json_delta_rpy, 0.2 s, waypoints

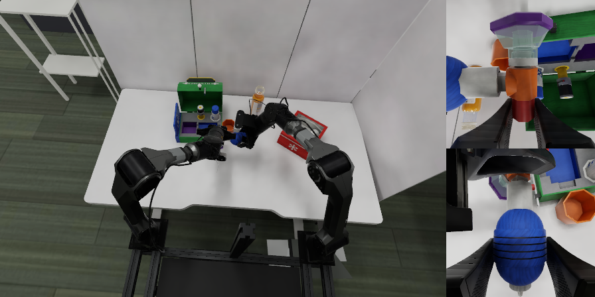R 364 -8 135, 1 45 -89, 100 -9 -3, 56. L 388 87 154, 76 -3 -65, 5 100 1, 22. Camera -136 40 961, 48 2 -88, 8 -100 2

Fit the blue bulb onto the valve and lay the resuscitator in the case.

{"right": {"position": {"x": -1.9, "y": 3.5, "z": 1.0}, "rotation": {"roll": 0.7, "pitch": -0.1, "yaw": 0.4}, "grip": 0.15}, "left": {"position": {"x": -2.5, "y": -1.6, "z": 1.0}, "rotation": {"roll": -2.0, "pitch": 0.0, "yaw": -1.1}, "grip": 0.00}}
